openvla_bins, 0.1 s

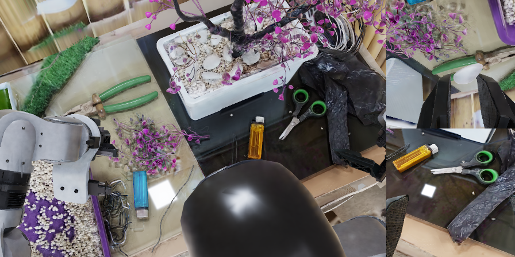R 262 10 719, -60 -27 75, 70 -64 33, 82. L -152 19 704, 8 2 100, -99 -14 8, 20. Camera 761, 0 -43 -90

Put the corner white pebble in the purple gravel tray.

128 128 128 128 128 128 255 120 132 131 128 129 127 21
